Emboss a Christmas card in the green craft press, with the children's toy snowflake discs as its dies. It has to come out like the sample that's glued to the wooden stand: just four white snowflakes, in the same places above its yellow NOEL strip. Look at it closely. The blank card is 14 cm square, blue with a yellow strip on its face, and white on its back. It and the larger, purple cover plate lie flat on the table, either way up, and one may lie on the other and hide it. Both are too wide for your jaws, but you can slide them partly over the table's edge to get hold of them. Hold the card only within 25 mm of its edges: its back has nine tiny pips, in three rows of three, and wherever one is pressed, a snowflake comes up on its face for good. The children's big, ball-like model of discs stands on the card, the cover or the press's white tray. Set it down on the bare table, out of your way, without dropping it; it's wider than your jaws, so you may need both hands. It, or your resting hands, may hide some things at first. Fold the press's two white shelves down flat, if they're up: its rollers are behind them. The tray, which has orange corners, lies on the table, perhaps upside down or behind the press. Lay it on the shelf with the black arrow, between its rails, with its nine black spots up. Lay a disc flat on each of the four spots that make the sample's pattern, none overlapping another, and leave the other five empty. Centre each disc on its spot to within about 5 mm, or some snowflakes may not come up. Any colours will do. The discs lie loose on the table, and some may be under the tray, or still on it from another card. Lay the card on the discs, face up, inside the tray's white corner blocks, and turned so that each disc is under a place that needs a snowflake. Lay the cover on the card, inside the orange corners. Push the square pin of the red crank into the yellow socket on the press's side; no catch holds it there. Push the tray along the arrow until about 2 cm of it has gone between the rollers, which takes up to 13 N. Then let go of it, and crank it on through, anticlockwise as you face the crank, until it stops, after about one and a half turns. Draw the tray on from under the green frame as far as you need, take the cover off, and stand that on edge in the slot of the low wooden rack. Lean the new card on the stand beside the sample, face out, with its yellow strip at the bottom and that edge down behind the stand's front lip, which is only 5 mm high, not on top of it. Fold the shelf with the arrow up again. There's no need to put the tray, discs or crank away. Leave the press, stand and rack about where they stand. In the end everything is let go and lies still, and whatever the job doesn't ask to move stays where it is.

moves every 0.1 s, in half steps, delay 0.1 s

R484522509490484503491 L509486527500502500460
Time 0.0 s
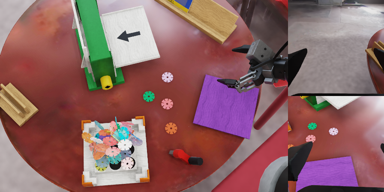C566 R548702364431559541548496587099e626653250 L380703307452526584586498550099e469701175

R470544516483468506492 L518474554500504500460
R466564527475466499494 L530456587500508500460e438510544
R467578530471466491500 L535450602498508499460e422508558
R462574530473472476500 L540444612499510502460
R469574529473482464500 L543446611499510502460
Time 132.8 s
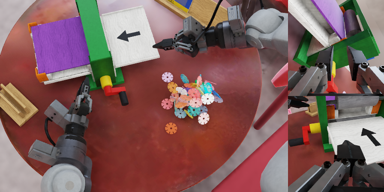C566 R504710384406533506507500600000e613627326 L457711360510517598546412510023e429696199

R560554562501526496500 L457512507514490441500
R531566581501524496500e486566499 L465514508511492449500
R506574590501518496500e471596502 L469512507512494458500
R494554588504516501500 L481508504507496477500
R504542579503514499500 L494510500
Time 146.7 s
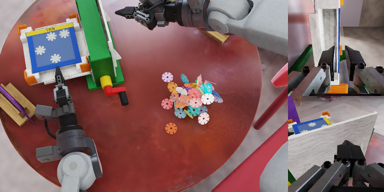C566 R477690399410534526528500596000e611632326 L437714371476499597500400499017e445701209

L497500518
L498500510e480492514
Le480494507
L500502500499500502483
L500500500500500500483
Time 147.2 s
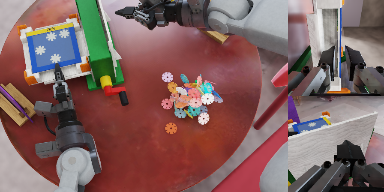C566 R477690399410534526528500596000e611632326 L437714374476499597501400499009e442700212

L500498500500500500491
Le488496504
L502494501e481494504
L502490501
L502480501
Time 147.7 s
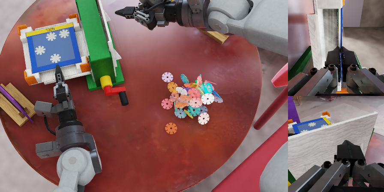C566 R477690399410534526528500596000e611632326 L437714374476500597501400500005e440699213

L502470501
L500460500
L502454501
L502468501e481492504
L504484501e486494503
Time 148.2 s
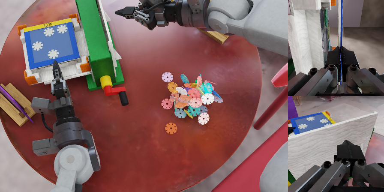C566 R477690399410534526528500596000e611632326 L437707374476500597500400500005e438698212

hold
hold
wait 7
L501478492496502520496
L503454482494506538496
L506424474493510555496
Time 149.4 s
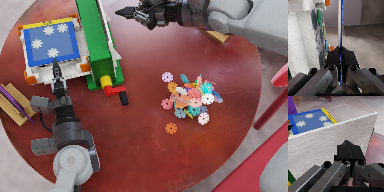C566 R477690399410534526528500596000e611632326 L436703372478499597515401503005e430695211

L512410470491514567496
L515414472489518571496e420452480
L516422474491520574496e429452479
L512446479490524569496
L508460484488528568496
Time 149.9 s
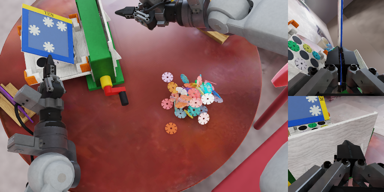C566 R477690399410534526528500596000e611632326 L438686365493499600569427504005e411683207

L507472483488530568496
L509478482488532568496
L509480478486534568496e448428486
L509476471487536566496e454428486
R512508475506512507526 L508472462488536564496
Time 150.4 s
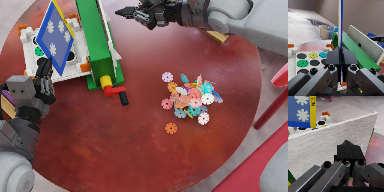C566 R477690399410534526528500596000e611631326 L441681360520516597597482483005e393663204

R523516447512522513526 L510474457486536563496
R530538396516528515520 L514476452486538563496
R533540376521534519506 L515474450488540564496
R517532356521524519500 L514478454488540564496
R503520360524518516500 L513480460488540564496
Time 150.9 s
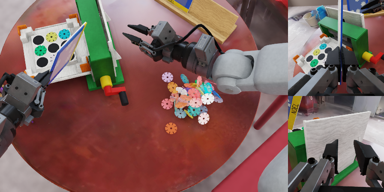C566 R484693383417514554553487584026e616627322 L444675348535545582580533449005e383640203

R487496375529506513500 L512484470492540565496
R474486380529496509500e504576463 L511486477494540564496
R470476396532494506500e503570458 L513490484494540564496
R468470400532494506500 L512492492496542565496
R468470401533492504500 L516494498499542564497
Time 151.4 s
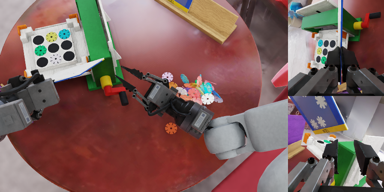C566 R479689352417488555555467576026e616644315 L447673340528570565524561424004e381618213

R466472399533492504500 L510498502499542562497
R473478416526494504500e495550464 L513498501498542561497
R479484432520494504500e496540466 L510498502500540560497
R489492468510498502500 L509496504500532549497e527452547
R498502495 L509500499498526538497e522466537
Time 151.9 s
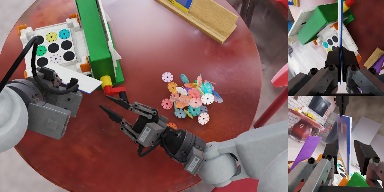C566 R472682331415473544552450569026e614656308 L450672340507582557461555427004e387598227

L506498502501514520497
hold
hold
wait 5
R482494508500500500494
R466490515499500502494
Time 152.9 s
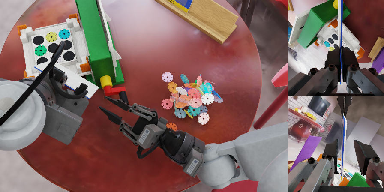C566 R471682331415473545552450569025e614657307 L451672340502582557448549430005e389594231

R466484517
R473490513
R476490512
R477490510
R485492505
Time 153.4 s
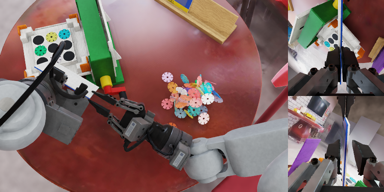C566 R464680334415472545553451569021e611661307 L451672340502582557448549431005e389594231

R495496502
R498500499500500500480
R498500499500500500480
R498498499500498500490
hold
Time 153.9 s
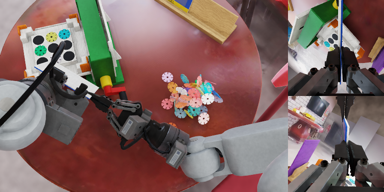C566 R463679335415472545553451569005e610662307 L451672340502582557448549430005e389594231

hold
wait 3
L502500501500500500522
L502500501500500500522
L500500500500500500518
L498500499498500499506
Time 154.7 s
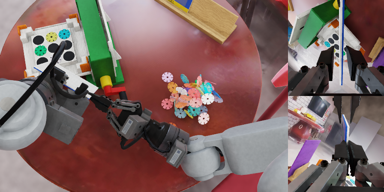C566 R463679335415472545552451570005e610662308 L452672340502582557448549431022e389594232

hold
hold
hold
hold
L499482485
L500464472
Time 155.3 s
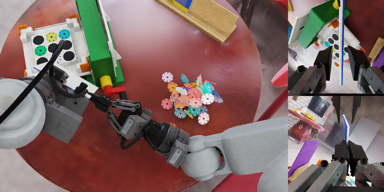C566 R463679335415472544552451570005e610662308 L451671340502583556448549430026e389593231

L501446464502500501535
L501444458502502501535
R507476520492504516496 L501446464502502501524
R517454539485506533496 L502456468500500500507
R524436559480506546496 L501476481
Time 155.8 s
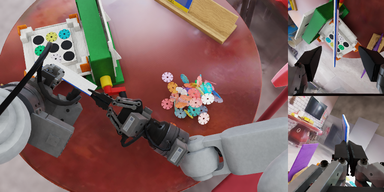C566 R464673338420465548559462571005e608664307 L451657330502582557448549430059e388589222

R529428569477508553496 L500492494e496508494
R536424578475510553496 L501502496e496510500
R543428583472508549496
R556440588472506539496e507498494
R565452587472504528496e527474498
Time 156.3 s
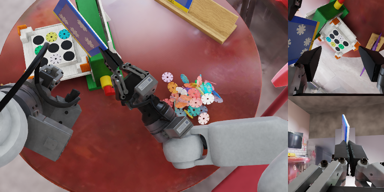C566 R475656358443448564570510571005e607667305 L451656329502582557448549430059e387588221

R578474586474500511496
R582486581477498498496
R590496582478498491496
R587496579478496489496e571410467
R591502581481496488496e561402475
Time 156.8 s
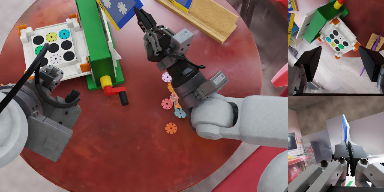C566 R493654379443463573569527567005e619654301 L451656329502582557448549430059e387589220

R592504579481496488496
R595520576481496488496
R592530568485494490496e530474439
R599550564487496490496e522530412
R610556564487498495496
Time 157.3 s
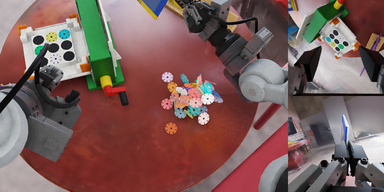C566 R515660396435483574567533567005e630635294 L451656329502582557448549430059e387589220

R604566553490496494496
R604576547491496495496e497532469
R601584544491496496496e492542476
R605582545490498498496
R600582541491496496496
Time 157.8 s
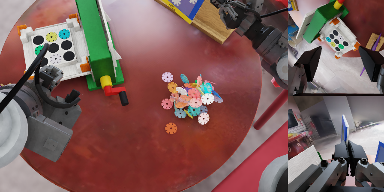C566 R540679408429492570562538568005e630642286 L451656329502582557448549430059e387589220

R600586541491496496496
R600586541491496496496
R600586541491496496496
R583574535493498495496
R567562531493500495496
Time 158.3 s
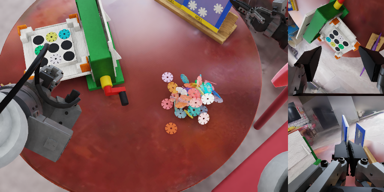C566 R562699416424498566559542569005e625649292 L451656329502582557448549430059e387589220

R541552520
R528548515e470546512
R515530506e480534503
R510508506
R503498503
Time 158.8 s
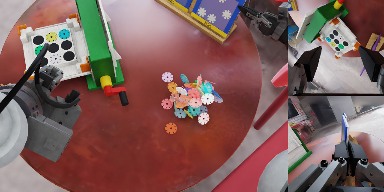C566 R567708418424501565559543568005e620656296 L451656329502582557448549430059e387589220

hold
R504500500
R504500500
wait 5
R499506504
R495510509
R493512506
R497510503
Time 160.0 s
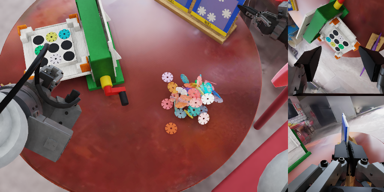C566 R567709420425501566560543568005e619658297 L451656329502582557448549430059e387589220

R497510501
R497510501
R498508499
R498504499
R498500499500500500526
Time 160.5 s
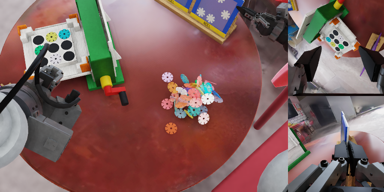C566 R567711420425501566560543568005e618659297 L451656329502582557448549430059e387589220

R498500499500500500526
R505500493500500500520
R513500490500500500506
R527500476
R536498467
